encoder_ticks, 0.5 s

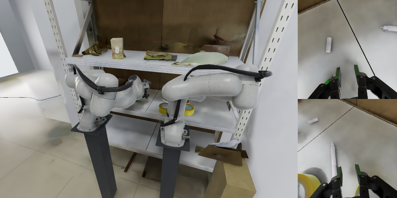R joints 65 -72 -119 -157 -88 162 -21, 410 -293 71, 45 56 -70, 73 -68 -8, 35. L joints 35 -83 -114 -147 -123 146 37, 377 -3 50, 61 -12 -79, -32 -94 -11, 36. Camera -785 -302 681, 86 19 -47, 22 -98 0
2782,1229,689,262,1043,3890,1814,35,2451,1109,753,374,652,3705,2466,36

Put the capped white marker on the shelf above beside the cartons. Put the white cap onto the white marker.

2882,1210,680,283,833,3878,2039,36,2577,1087,776,405,520,3631,2648,36
